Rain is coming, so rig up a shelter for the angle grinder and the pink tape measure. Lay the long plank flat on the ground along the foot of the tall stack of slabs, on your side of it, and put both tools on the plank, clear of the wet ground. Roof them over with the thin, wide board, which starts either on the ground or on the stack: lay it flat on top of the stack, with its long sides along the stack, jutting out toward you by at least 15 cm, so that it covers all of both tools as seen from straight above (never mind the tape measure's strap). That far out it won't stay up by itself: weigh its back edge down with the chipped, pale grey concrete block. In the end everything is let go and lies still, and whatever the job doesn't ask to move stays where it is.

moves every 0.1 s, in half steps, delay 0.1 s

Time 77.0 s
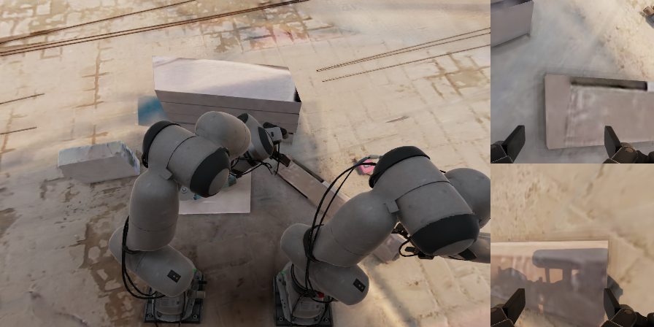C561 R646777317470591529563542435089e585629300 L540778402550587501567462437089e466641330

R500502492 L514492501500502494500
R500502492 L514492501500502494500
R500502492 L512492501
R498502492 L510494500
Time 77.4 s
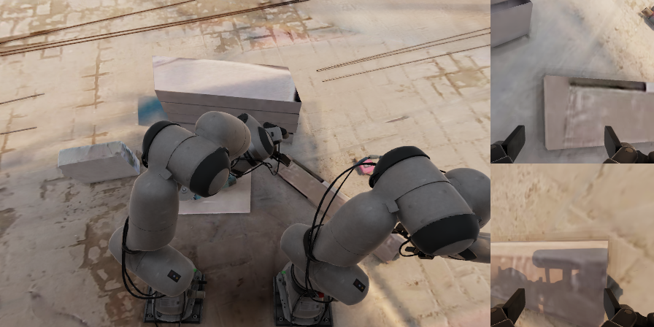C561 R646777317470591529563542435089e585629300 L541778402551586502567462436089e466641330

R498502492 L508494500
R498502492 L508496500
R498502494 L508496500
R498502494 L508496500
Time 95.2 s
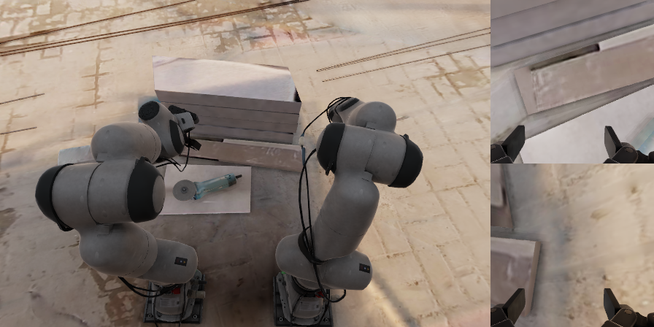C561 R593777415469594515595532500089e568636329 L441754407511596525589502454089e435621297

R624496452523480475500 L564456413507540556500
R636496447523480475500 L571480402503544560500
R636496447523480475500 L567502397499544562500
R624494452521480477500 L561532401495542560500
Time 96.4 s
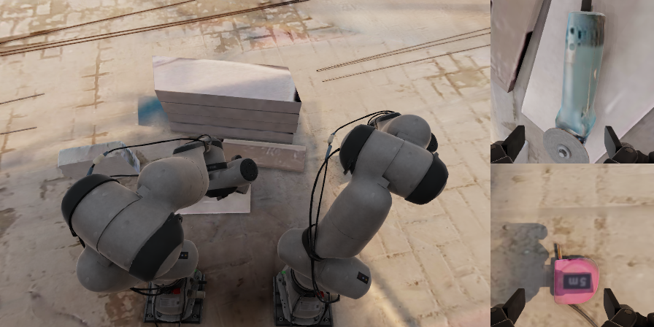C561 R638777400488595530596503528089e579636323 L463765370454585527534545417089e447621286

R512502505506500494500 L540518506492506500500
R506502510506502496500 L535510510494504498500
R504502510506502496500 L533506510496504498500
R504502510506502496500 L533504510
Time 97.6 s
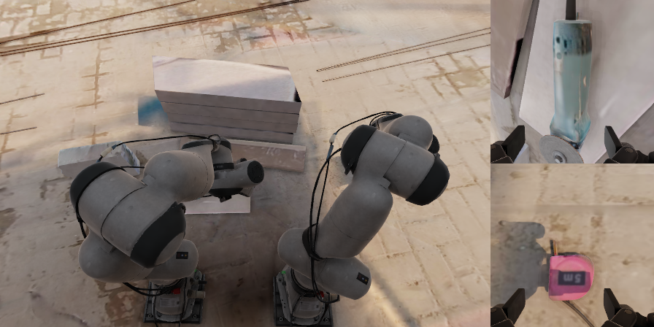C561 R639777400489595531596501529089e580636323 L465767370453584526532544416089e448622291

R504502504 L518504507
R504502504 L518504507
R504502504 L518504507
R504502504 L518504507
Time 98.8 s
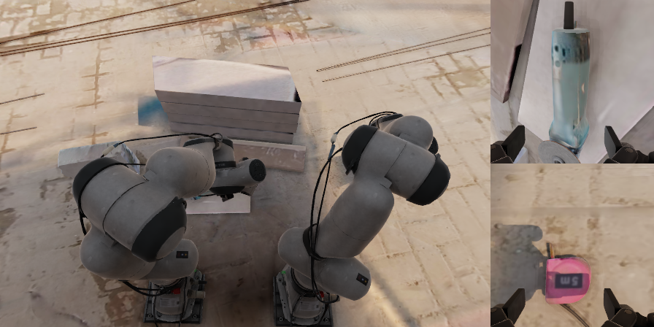C561 R639777401491594532596500527089e581637324 L468768371454585525532542415089e448622294

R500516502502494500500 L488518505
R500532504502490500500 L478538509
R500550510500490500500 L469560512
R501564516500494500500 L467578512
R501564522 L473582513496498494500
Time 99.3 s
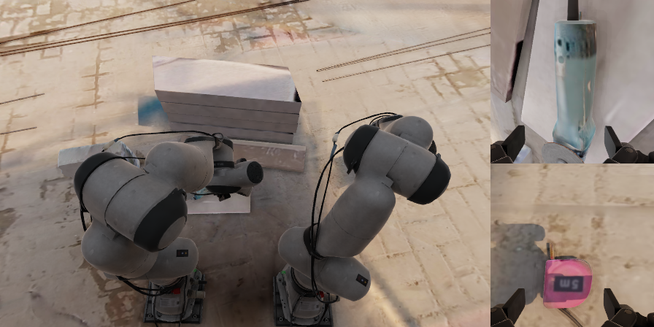C561 R638781401489594533595500531089e582639325 L463771373452583528529545415089e447623299

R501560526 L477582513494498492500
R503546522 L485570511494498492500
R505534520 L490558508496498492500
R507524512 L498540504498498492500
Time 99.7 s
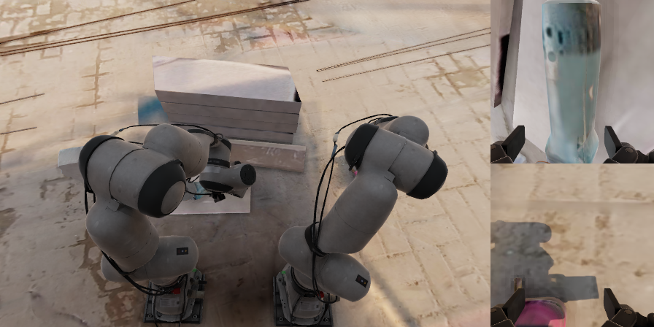C561 R638789404489594533595500531089e585643329 L458781375452584526529543415089e444626313

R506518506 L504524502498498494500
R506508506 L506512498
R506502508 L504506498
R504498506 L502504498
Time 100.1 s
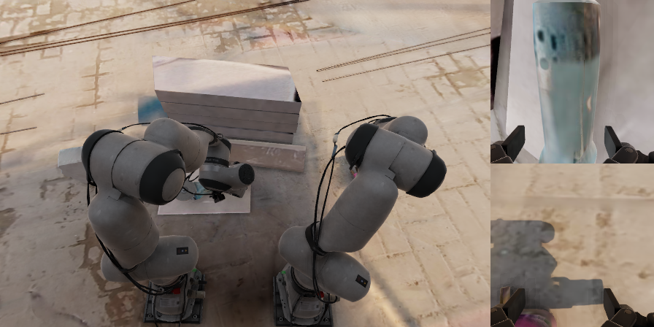C561 R638792404489594532595500531089e586645331 L458784376453584525530543415089e443627317

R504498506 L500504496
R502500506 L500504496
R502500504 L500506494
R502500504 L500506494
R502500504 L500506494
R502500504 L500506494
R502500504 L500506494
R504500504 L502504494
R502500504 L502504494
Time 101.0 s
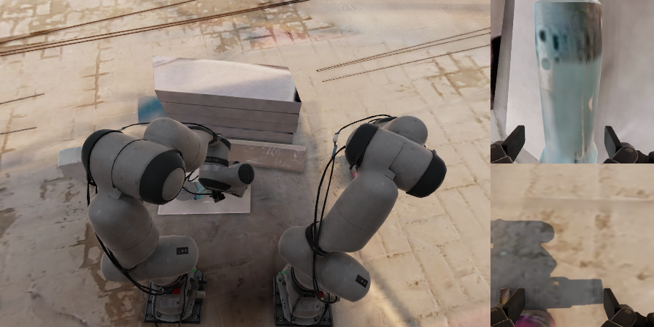C561 R638791404489594533595500532089e586645331 L458784376453585525531542415089e443627318

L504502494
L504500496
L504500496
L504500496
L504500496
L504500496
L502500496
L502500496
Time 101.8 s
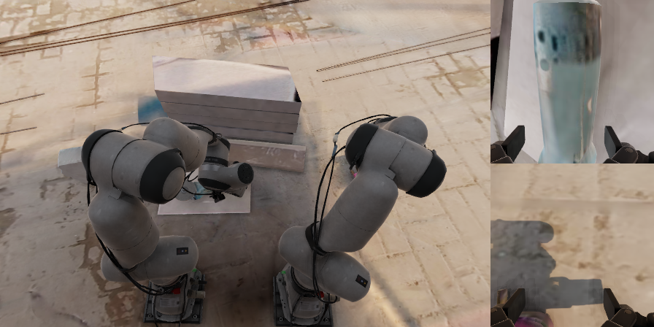C561 R638791405489594533595500532089e586645331 L458784376454585525531542415089e443628318

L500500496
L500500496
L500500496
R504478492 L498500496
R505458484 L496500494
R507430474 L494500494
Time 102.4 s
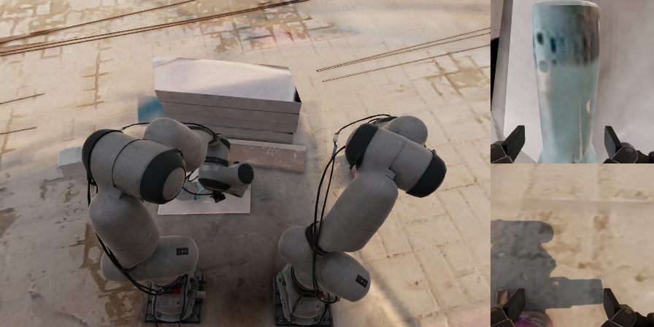C561 R639791405490594533595499531089e586644330 L459785376454585525531542415089e443628318

R508408464 L494500494
R487416439 L494502496
R466434418496500504500 L496502496
R445466401494500504500 L496502498
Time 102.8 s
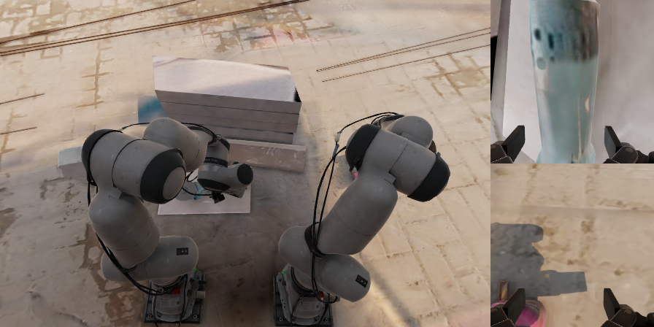C561 R642781402491593535595497531089e584640326 L458785376454585525531542415089e443628318

R433488391494498504500 L496502498
R433512401494498502500 L496502498
R440526415 L498504498
R453540448 L498504498
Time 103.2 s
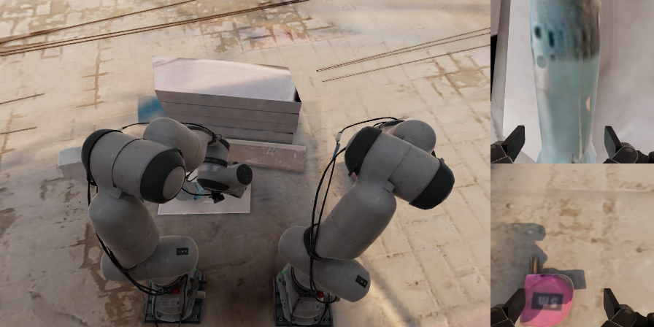C561 R635783390489594533595500532089e581636321 L457785376454585525531542415089e443628318

R465548476 L498504498
R478544493
R488542501
R496528500
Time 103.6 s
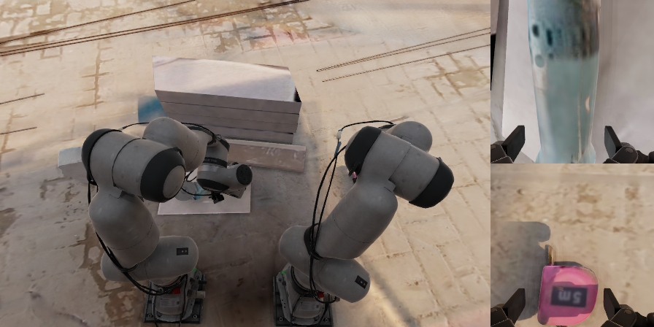C561 R629789388489594532595500532089e582637322 L457786376454585525531542415089e443628319

R502516502
R506504502
R506500500
R504498500
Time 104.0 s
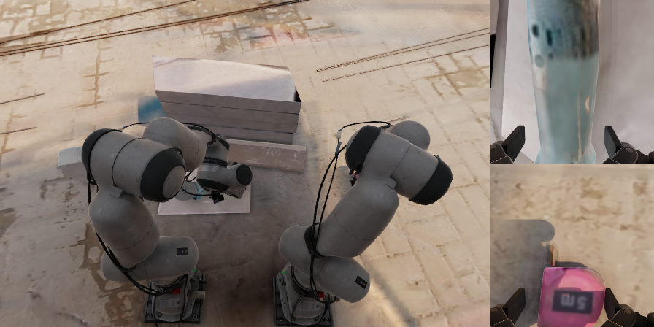C561 R629792388489594532595500532089e583638324 L457786376454585525531542415089e443628319

R504498498
hold
hold
hold
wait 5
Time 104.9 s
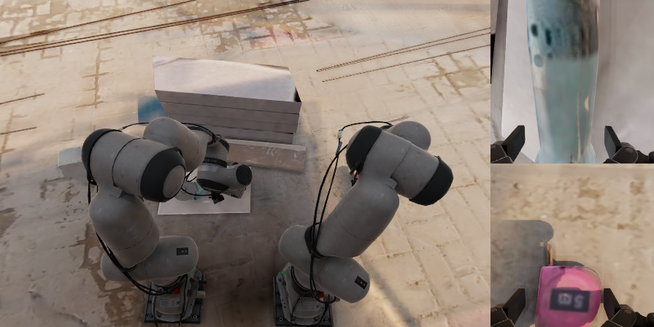C561 R630791388490594532595500532089e583638324 L457786375454585525531542415089e443628319

hold
R498498500500500500460 L500500500500500500460
R498498498500500500460 L500498500500500500460
R498498498500500500460 L500498500500500500460
R498498498500500502460 L500498500500500500460
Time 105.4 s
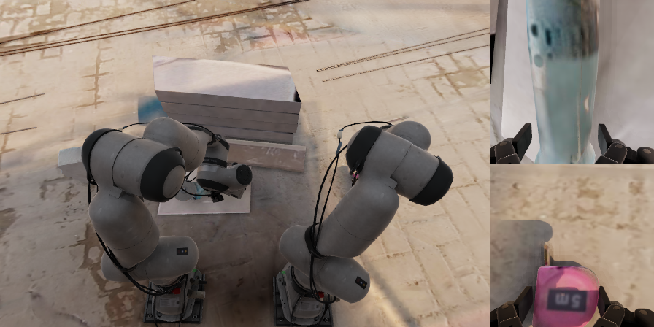C561 R630791388490594532595499532068e583638324 L457786375454585525531542415070e443628319

R496500498500498502460 L498498500500500500460
R496500498500498502460 L498498500500500500460
R496474500500498502460 L498470506504502502460
R496450500 L497440514506502502490
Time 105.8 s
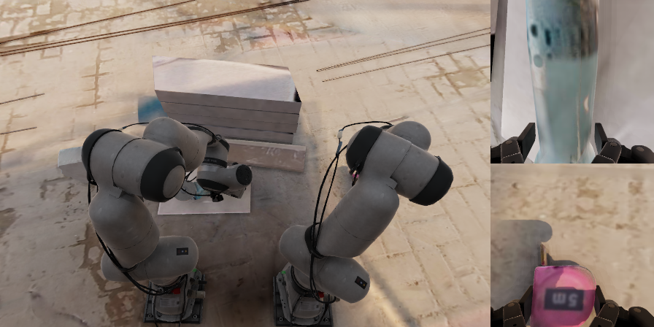C561 R630791388490594532595499532068e583638323 L457786375454585525531542415070e443627318

R492414500 L497400522508504504490
R484384499500502502490 L496358532510504506490
R438380499500508504490 L506332574516514509490
R390388497498514504490 L517314611523522513490
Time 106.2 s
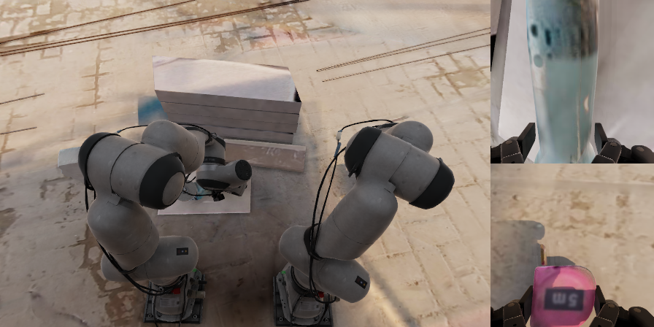C561 R632781391492594534595497531068e578634319 L459780376456587522534538414070e444625312

R340420496498518506490 L539344642523532513490
R315448493496522504490 L560380657517536513490
R309468491496526502490 L574414665513536511490
R309476493498528502490 L580438668509536514490
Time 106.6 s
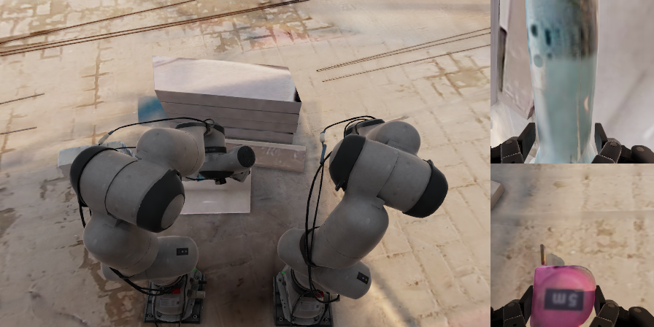C561 R609772394493594534597499522068e567627311 L466766393460585534521545413070e444624307

R324478495498528502490 L574454665507532514490
R338478498500526500490 L568462661505528514490
R372486512500524500490 L553468650505522512490
R399494527502520500490 L539468640507516512490
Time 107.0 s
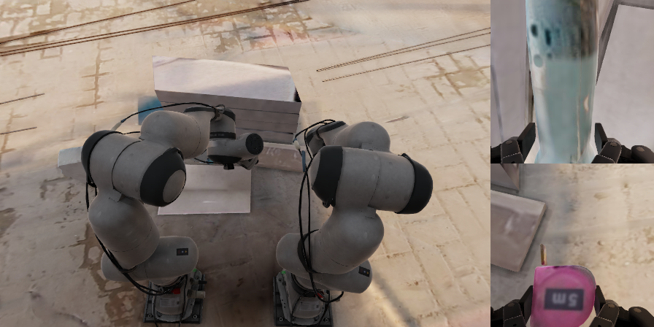C561 R583771396497594534599499511068e558625309 L476767410464585539508544411070e443629320

R442508541502514502490 L522468627509510512490
R476518549500510502490 L512466616509508514490
R498524550498506502490 L507460600509506514490
R506526550 L504452586509504512490
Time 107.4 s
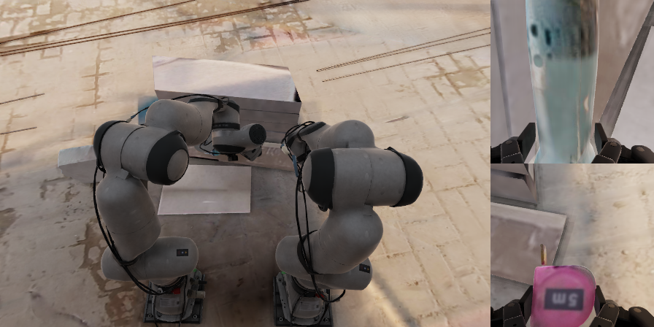C561 R576772401498594535600500506068e556625311 L479772421465585539506543410070e443635331

R508520538 L501442570511504511490
R507512526 L501434558511504511490
R507506516 L496428550511504513490
R507502512 L496426544511504513490
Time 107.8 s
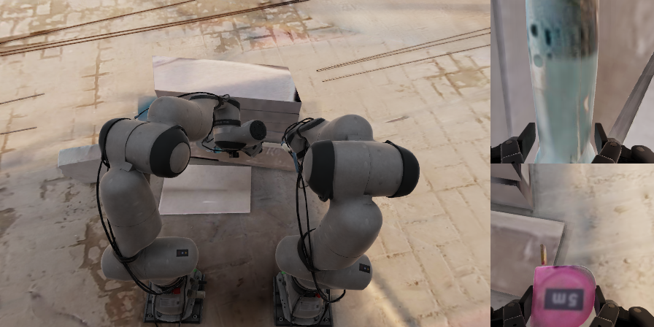C561 R576774405498594534600500506068e557627315 L480775424466586538506543410070e442638335

R504498510 L494426542513504513490
R504498508 L494426542511504513490
R504498508 L494426540511504513490
R504500508 L494426542511504511490
R504500508 L494428542511504511490
R504500508 L494428542511504511490
R504500508 L494428540511504511490
R504500508 L494428540511504511490
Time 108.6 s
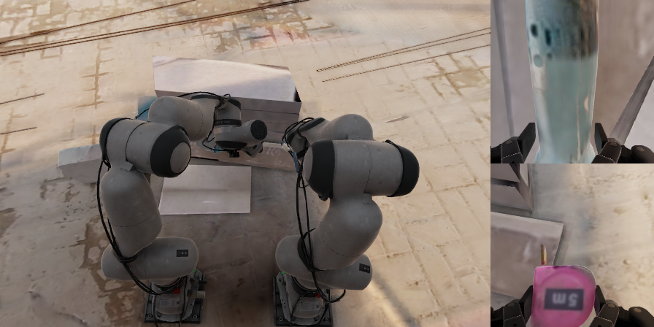C561 R576774405498594534600500506068e557628316 L480774424465586539506543410070e443638335

R502500506 L494428540511504511490
L494428540511504511490
R496500502 L494428540511504511490
R496500500 L494432536511504511490
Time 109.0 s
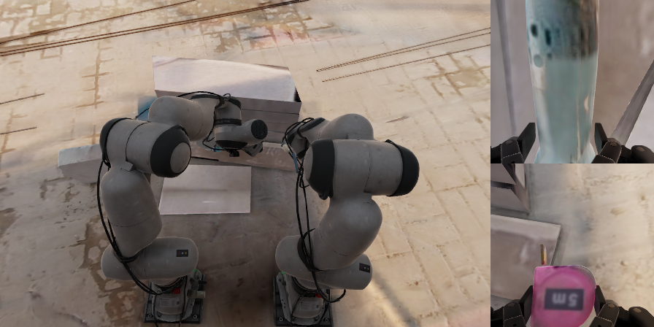C561 R577774406498594534600500505068e557628316 L480773426465585539505544410070e443638335

L495444524508502508490
L494462508506502506490
L494482496
L492492492
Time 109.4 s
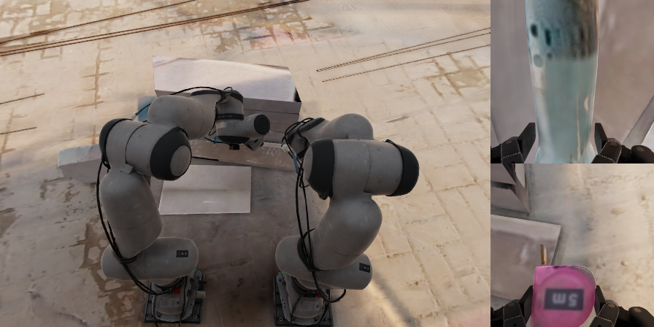C561 R577774406498594534600500505068e557628316 L480766431463582544502548412070e443636333

L492496490
L490496493
L490496493
L490496493
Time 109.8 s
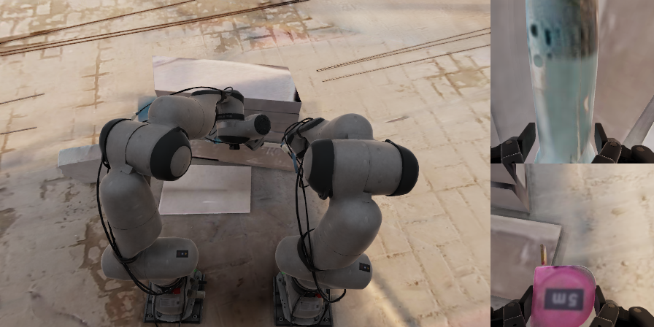C561 R577774406499594534600500505068e557628316 L480766430463582544502548412070e444636333

L492496492
L489514487
L491534482
L491554478
L493570476
L497578478500496498490
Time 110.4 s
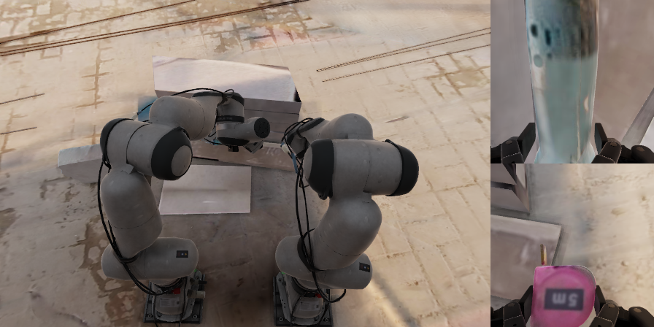C561 R577774406499594534600500505068e557628316 L479770429461581544500548412070e444638335

L499580478500494496490
L503568484500494496490
L504556490502496496490
L506540496502496496490
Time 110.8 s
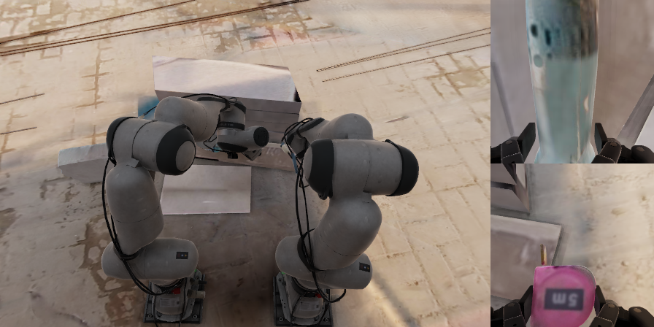C561 R577774406498594534600500505068e557628316 L478780426460581542500546411070e445641339

L508530502504496496490
L508528504504496496490
L508528502502498496490
L508534500
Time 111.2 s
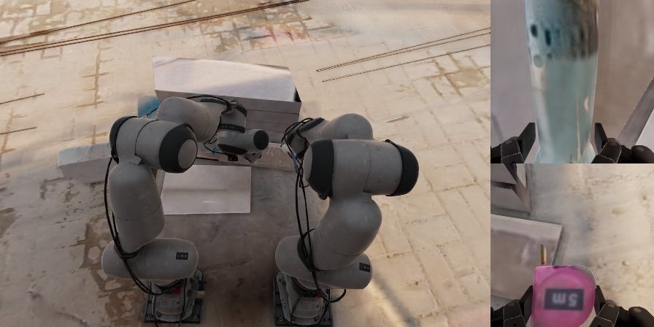C561 R577774406498594534600500505068e557628316 L478782426460581543500547412070e445642340

L508540500502498494490
L508538498502496494490
L510536496500496494490
L510536496500496494490
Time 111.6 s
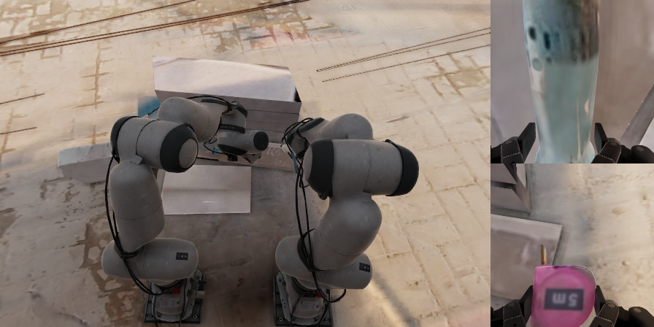C561 R577774406498594534600500505068e557628316 L478782426460580544500548412070e446643341

L510536496500496494490
L510536496500496494490
L510536496500496494490
L510536496500496494490
L510536496500496494490
L510534496500496494519
L510534496500496494519
L510534496500496494519
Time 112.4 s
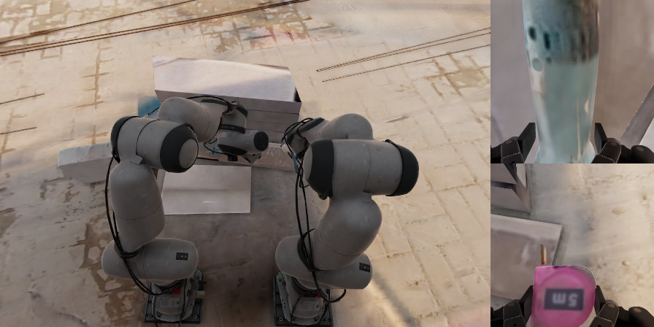C561 R577774406498594534600500505068e557628316 L478782427460580545500549413076e446643341

L507540488498496494513
L510532467494496494500
L516514455492496494500
L521488445492496494500
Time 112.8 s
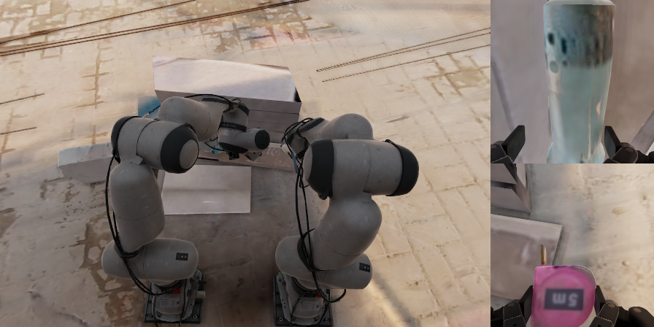C561 R577774406498594534600500505068e557628316 L479779429460579547499551414089e446641339

L527466433492494494500
L520450417490494493500
L507442408488492493500
L461452396487478477500
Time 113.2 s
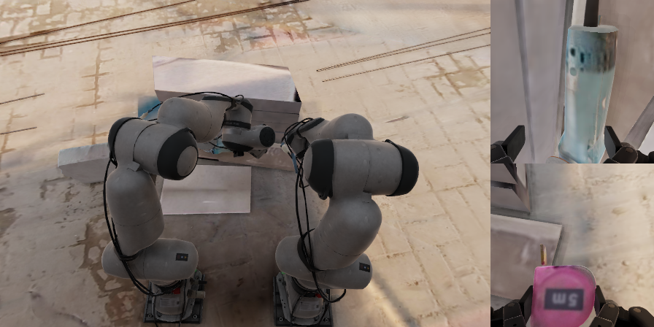C561 R577774406498594534600500505068e557628316 L485768426462579548503553415089e446636331

L418466388486466463500
L384480386485456449500
L366488384485450443500
R478500501500508500490 L364498385485446443500
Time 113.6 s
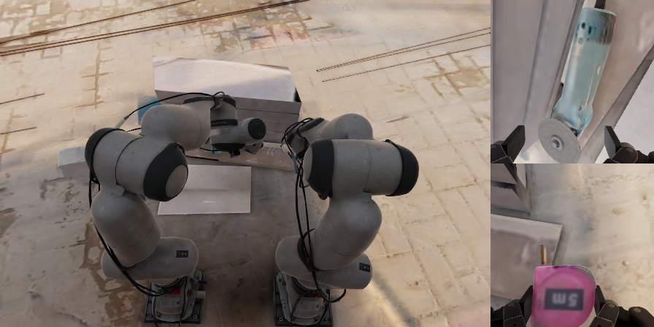C561 R577774406498594534600500505068e557628316 L474758416470587539529547417089e443627315

R458502504500514500490 L370504388487442443500
R426506506498522498490 L379518392487440445500
R404510505498528498490 L383530398487440447500
R396512503500532496490 L385550404484440451500
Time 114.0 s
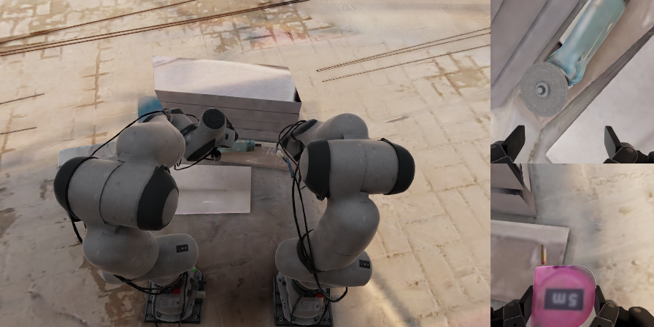C561 R569775407499595532600502497068e553628316 L455755404486595526563529428089e441622299

R420512502502526496490 L420550426488458465500
R428514504504526494490 L427560432486456465500
R460512504504520494490 L459552450489470475500
R450514510504524492490 L443566445485462471500
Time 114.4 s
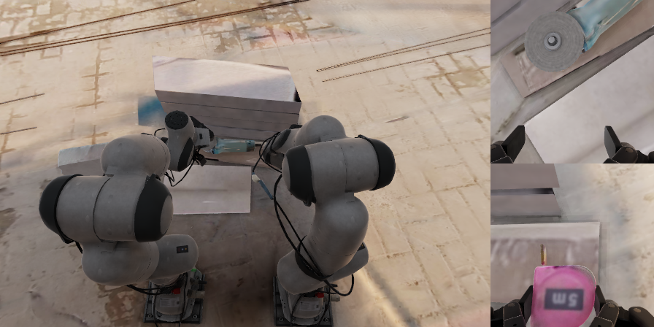C561 R554775407502595531599503484068e544628316 L442759396498598519581513443089e439621293

R433516513504528492490 L425580438480452467500
R411516516504532492490 L408596428474444463500
R395518521504534492490 L400608425468442464500
R397516527504532492490 L408608430468446468500
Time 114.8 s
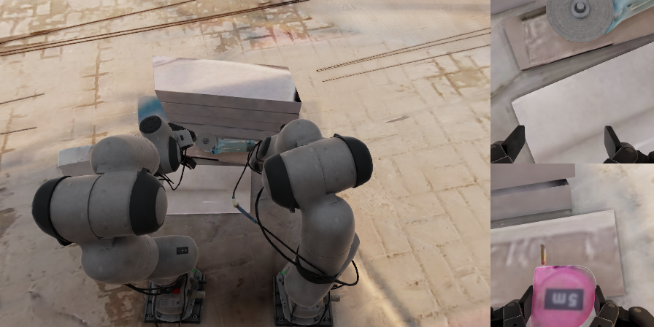C561 R542777406507595529595503469068e532630314 L431765389510599513593495464089e435621296

R410514534506532490490 L417602438469450472500
R430512535506528490490 L430592451471456475500
R442510537508526492490 L440582459473462479500
R458506534508520492490 L454570468477470483500
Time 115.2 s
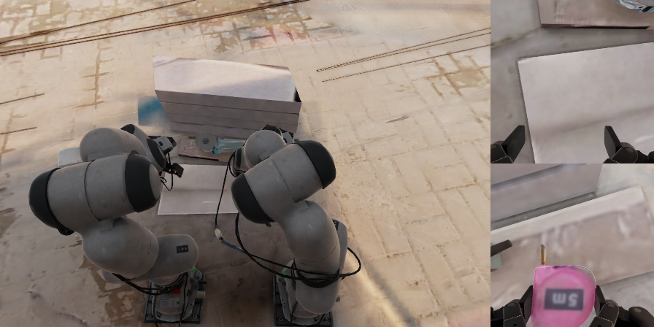C561 R527779407512595528590501456068e517634311 L420774382520598505597481485089e431622303

R468504532508516494490 L465562472481476487500
R483500529506510494490 L477552477485484489500
R491500526506506496490 L485546479488488493500
R497498524506504498490 L491540480490490494500
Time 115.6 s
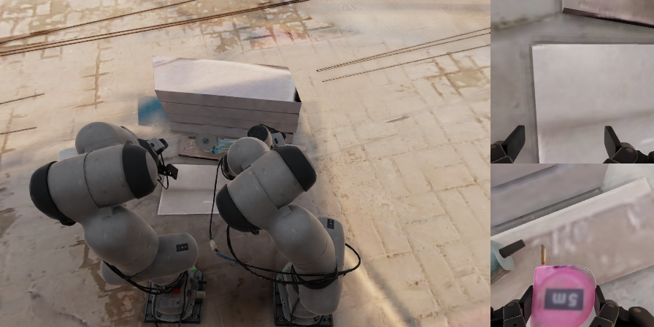C561 R524780408516595528587500451068e510637309 L416777381524597502597476493089e429624308

R499498520 L493538480492492494500
R497498518 L493536478492492494500
R497498518 L493536478492492494500
R497498518 L493536478492492494500
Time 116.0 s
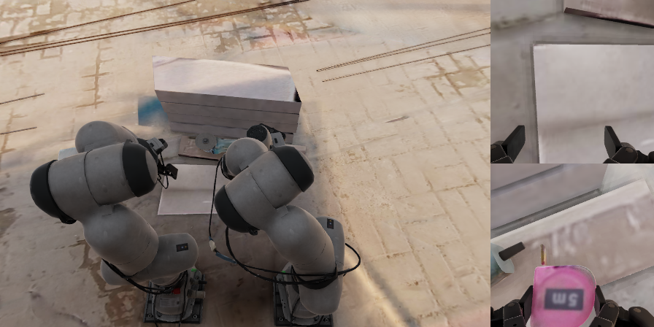C561 R524780408516595528587500450068e509638309 L416777381524597502597476493089e429624309

R497498518 L493536478492492494500
R497498518 L493536478492492494500
R497498518 L493536476492492494500
R497498516 L493536476492492494500
R497500512 L493534480492494496500
R498500508 L495528484494496498500
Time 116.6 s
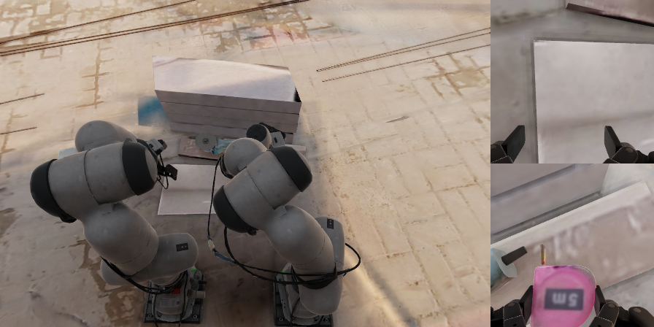C561 R524779410517594529586501449068e509639309 L416779380525597501597475495089e428624309

R498500504 L495526486494496498500
L495524486496496498500
L495524486496496498500
L495524486496496498500
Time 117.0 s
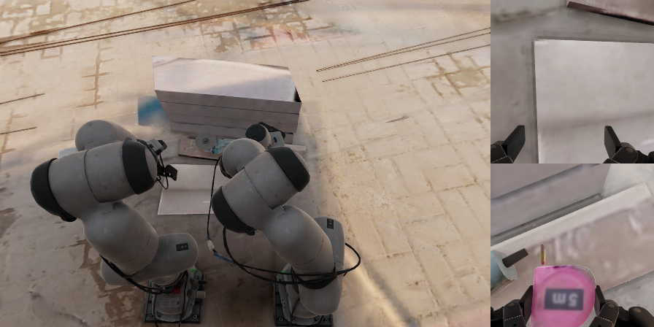C561 R524779411517594529586500449068e508639309 L416779380525597501597475495089e428625310

L495524486496496498500
L495524486496496498500
L495522488
L496516492
L498510498
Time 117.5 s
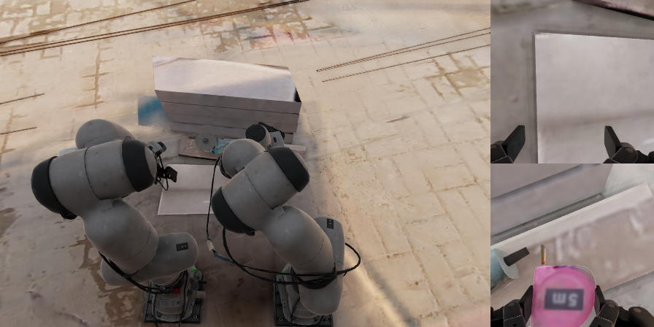C561 R523779410517594529587500450068e508639309 L416782378526596499596474498089e428625312

L498502502
L500500504
L500498504
L500498504
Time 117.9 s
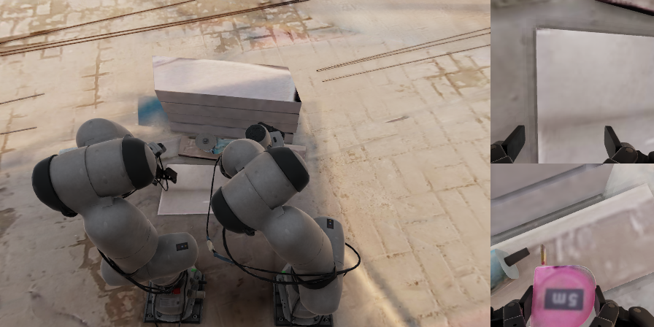C561 R523779411517594530587500450068e508639309 L415782378527596499596473498089e427625313

L500498504
L500498504
L500498504
hold
hold
